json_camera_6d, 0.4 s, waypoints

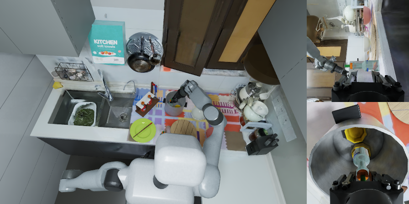R 160 -8 1456, -39 33 86, -42 77 -48, 32. L -28 397 1264, 71 -59 39, -3 52 85, 35. Camera 1349, 2 -52 -85
{"right": {"position": [0.160, -0.008, 1.456], "rotation": [0.819, 0.552, 0.159, -0.423, 0.767, -0.483], "gripper": 0.032}, "left": {"position": [-0.028, 0.397, 1.264], "rotation": [0.708, 0.613, -0.351, -0.028, 0.520, 0.854], "gripper": 0.035}}

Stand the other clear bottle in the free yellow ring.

{"right": {"position": [0.159, -0.008, 1.456], "rotation": [0.820, 0.551, 0.156, -0.423, 0.767, -0.482], "gripper": 0.042}, "left": {"position": [-0.028, 0.397, 1.264], "rotation": [0.708, 0.613, -0.352, -0.027, 0.521, 0.853], "gripper": 0.036}}
